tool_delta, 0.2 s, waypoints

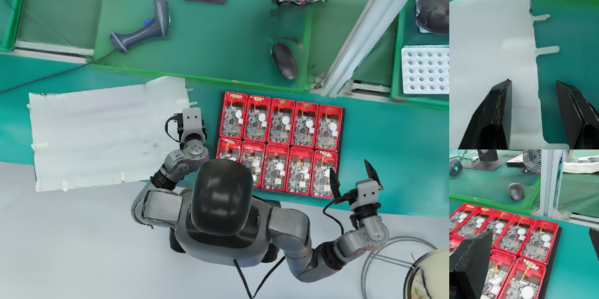R 302 1344 166, -24 26 93, 97 4 24, 80. L -97 1515 326, -15 65 74, 99 10 10, 37. Camera 1529, 0 99 15, 100 0 0

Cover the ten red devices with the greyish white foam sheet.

R500500500 L497499503501500500499
